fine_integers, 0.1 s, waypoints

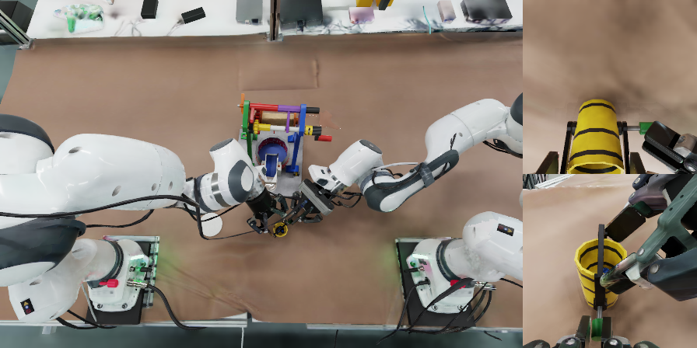R 134 -59 34, -50 61 -62, 76 65 3, 11. L 104 -5 66, -50 -42 -76, 65 -76 -1, 57. Camera -10 28 930, 33 2 -94, 0 -100 -3
13361,-5885,3381,-9419,-20870,-4910,1090,10383,-492,6606,25677,9596,-9587,5654

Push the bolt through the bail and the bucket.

13451,-6063,3485,-9400,-20913,-4906,0,10358,-487,6634,25638,9637,-9609,1588
